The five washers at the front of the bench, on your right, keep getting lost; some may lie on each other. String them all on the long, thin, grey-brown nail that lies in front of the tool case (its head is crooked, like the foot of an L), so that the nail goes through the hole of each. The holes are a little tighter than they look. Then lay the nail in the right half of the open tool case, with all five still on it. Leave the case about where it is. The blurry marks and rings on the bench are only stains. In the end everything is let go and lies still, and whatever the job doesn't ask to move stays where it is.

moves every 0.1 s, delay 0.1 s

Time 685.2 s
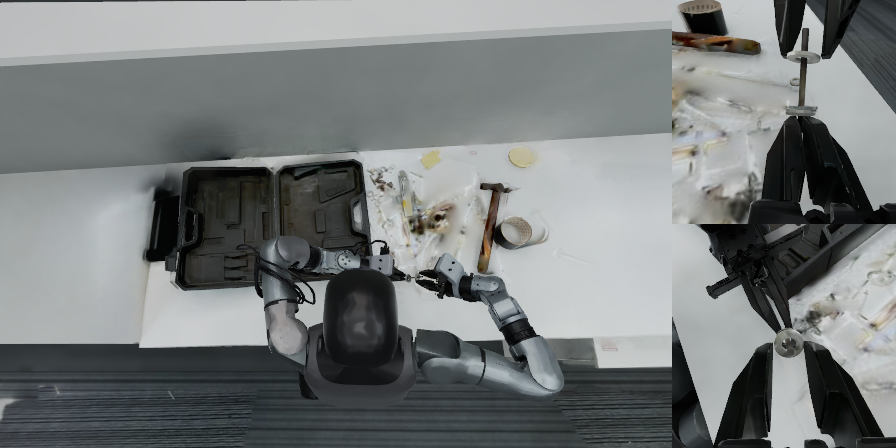C570 R546730294425560528550524583022e588681238 L542738294593532484483499401003e465691300

R499502499499500499511
hold
hold
hold
hold
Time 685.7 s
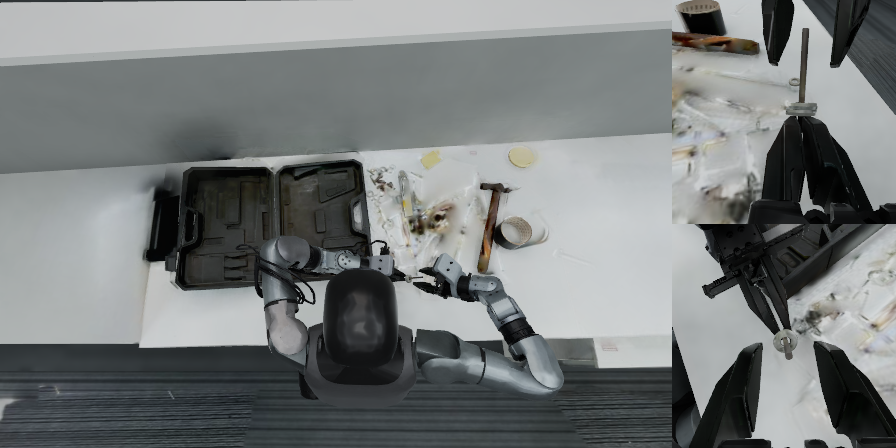C570 R546730294425561528550523583035e588681239 L542738294593532484483499401003e465691300

R504503496499499497500
R509505493499498493500
R518511489498496486500
R523515488497494481500
R529522492496494477500
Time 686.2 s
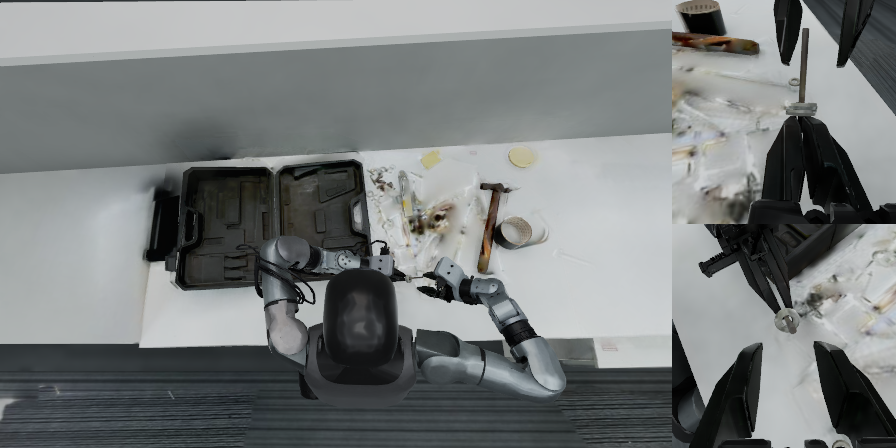C570 R549733291431568524550522584035e588679239 L542738294593532484483499401003e465691300

R531527495496493475500
R534531497496494474500
R536533495495494473500
R536533495495495473500
R537534492493495473500
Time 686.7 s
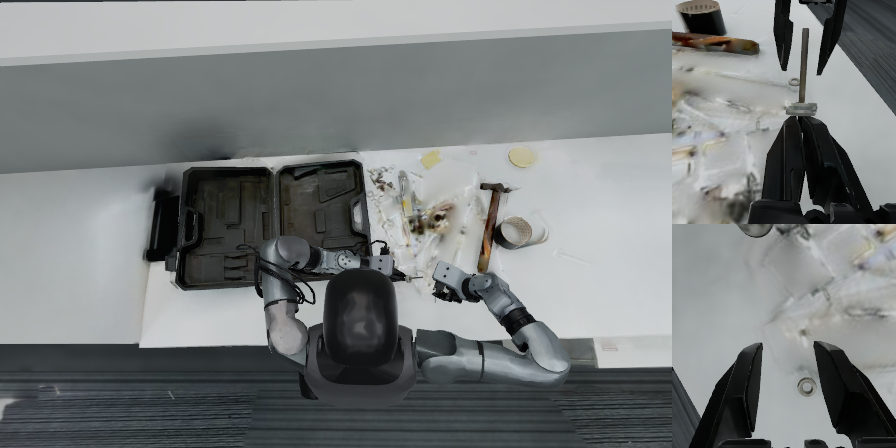C570 R562744289459590513546508589035e588675245 L542738294593532484483499401003e465691300

R533530490494497478500
R530530483491498481500
R522522484493499486500
R517514491496499489500
R510507494497499494500
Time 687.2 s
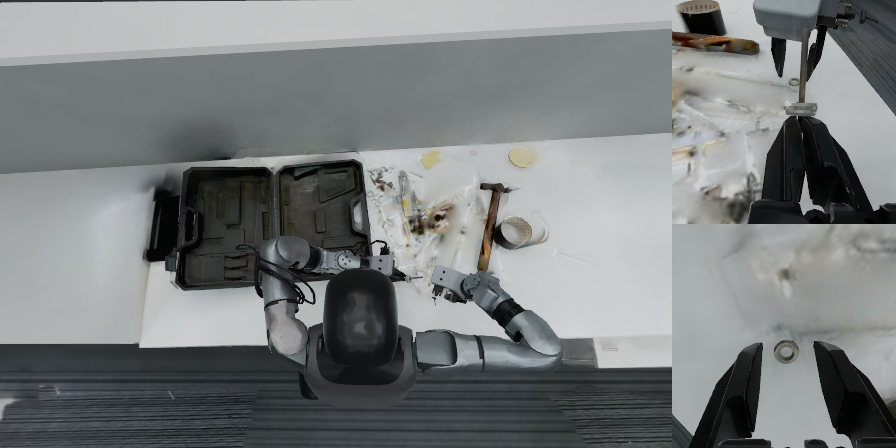C570 R572754288484598506542501591035e589678251 L542738294593532484483499401003e465691300

R505504498499499497500
R503502499
R504501499
R503501500
R503501500
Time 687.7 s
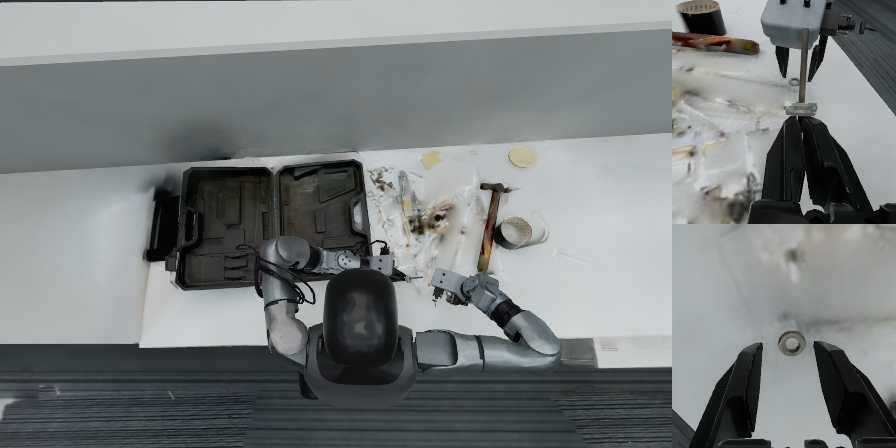C570 R574755286487599504542502591035e589679251 L542738294593532484483499401003e465691300

R503500501
R502500501
R502500500
R503500501
R502501500
R502500501
R502500501
R502500501
R503502501
R505504501
R505505501
R504505501
R502505501
R502505500
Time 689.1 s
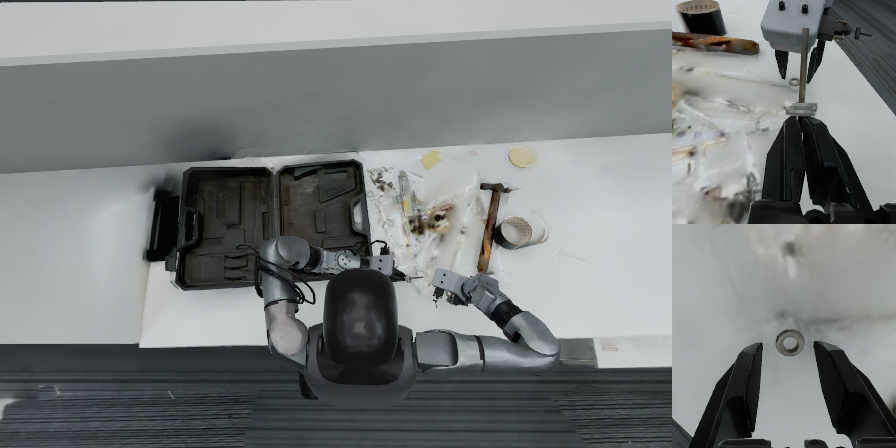C570 R574757287487599505542501591035e589680250 L542738294593532484483499401003e465691300

R503503500
R503502500
R502502499499500499476
R502502499500500499476
R502502498499500499486
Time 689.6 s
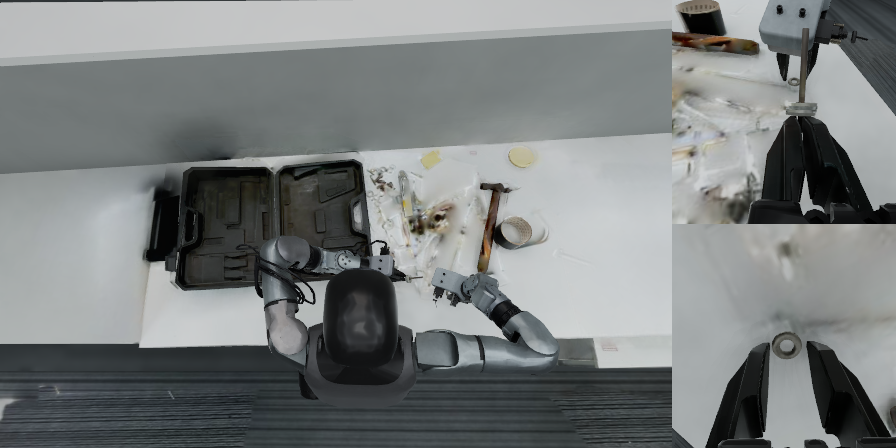C570 R575757287487599505542500591022e589681251 L542738294593532484483499401003e465691300

R502502498499499499491
R502502497499499499491
R502502497499500499491
R501494498500501504490
R500486498501502508490
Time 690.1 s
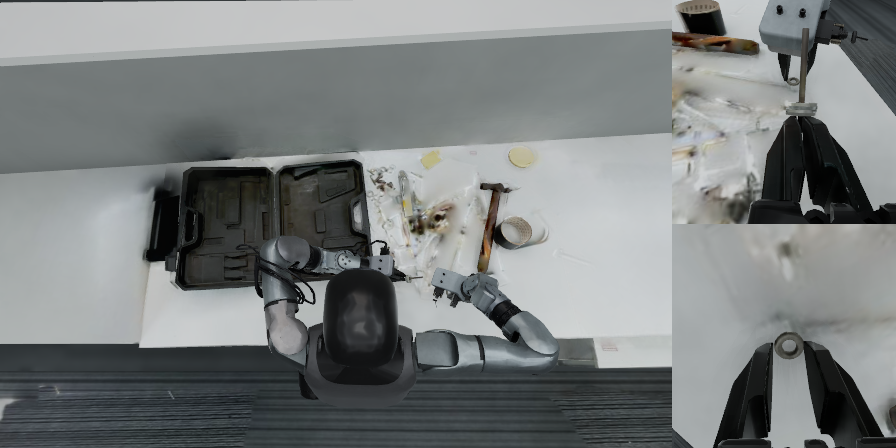C570 R575757287487599505542501591020e589680250 L542738294593532484483499401003e465691300

R489471501503504517490
R477459509507505524490
R466451516510506529490
R463444528515508530490
R465441528516505527490
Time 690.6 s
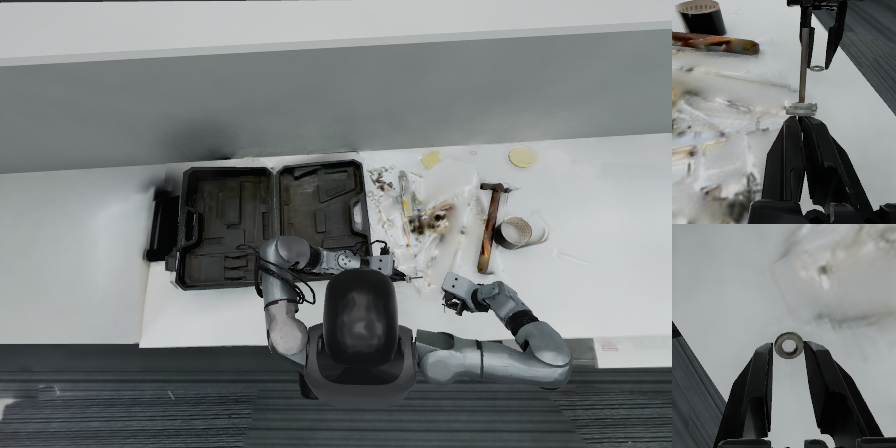C570 R568745283460591508549514586020e588671245 L542738294593532484483499401003e465691300

R467448510508505527490
R468456509506506526490
R468462514506506526490
R474478513504504519490
R479492511502503514490
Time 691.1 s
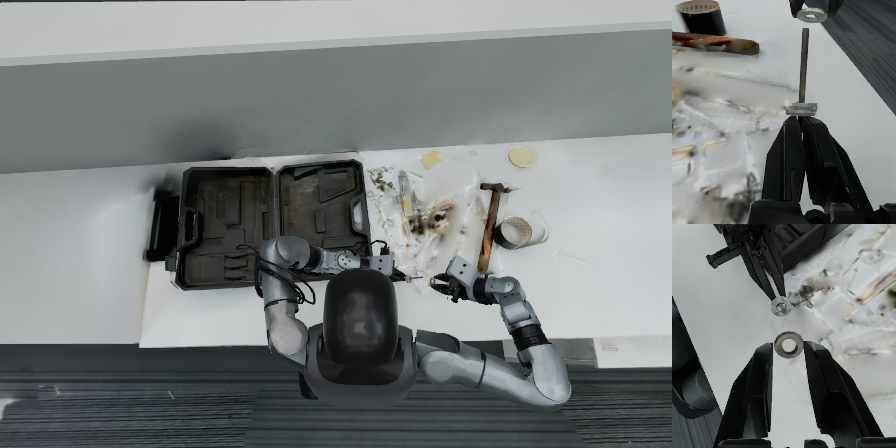C570 R553725291430567525550520584020e587676235 L542738294593532484483499401003e465691300

R487502505500502507490
R493504502500502504490
R498503500
hold
hold
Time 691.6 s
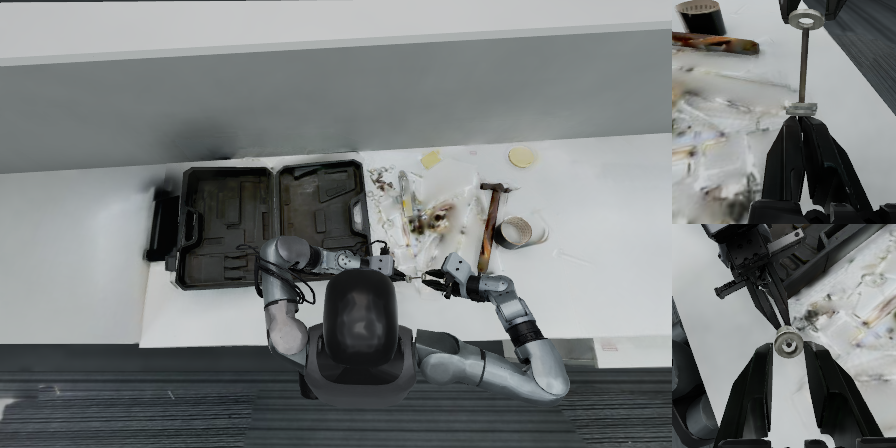C570 R549725293425561527550524584020e588677237 L542738294593532484483499401003e465691300

hold
R500500500
R500501500
R500502500
R500502500
R500502500
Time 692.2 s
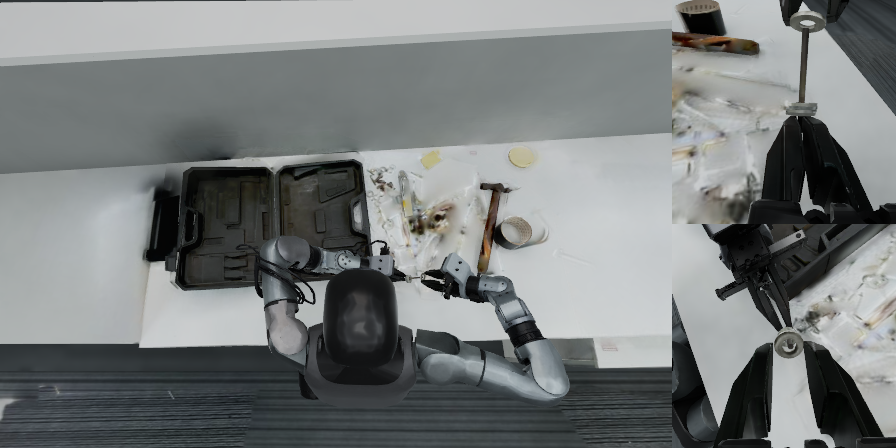C570 R548725293425560527549524584020e588677237 L542738294593532484483499401003e465691300

R500502501
R500503501
R499503500
R499503500
R499503500
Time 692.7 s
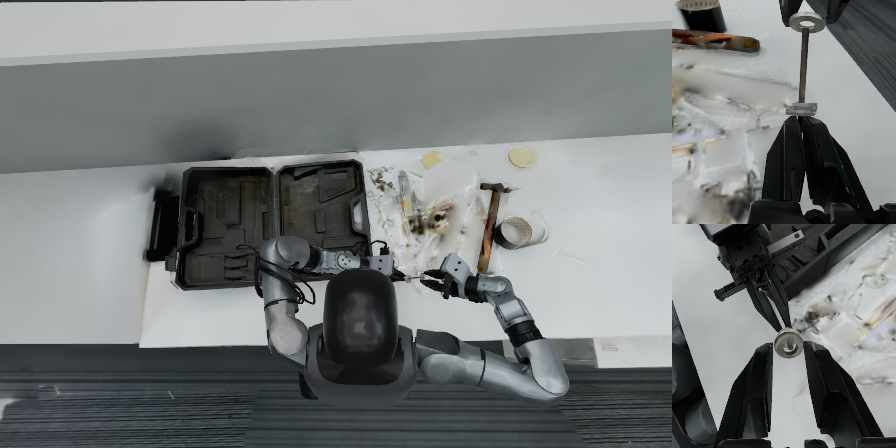C570 R548726293425560528550524583020e588677237 L542739294593533484483499401003e465691300

R499503500 L501498500
R499503500 L502498500
R499503499 L502498499
R499502499 L502497499
R499502498 L502497499
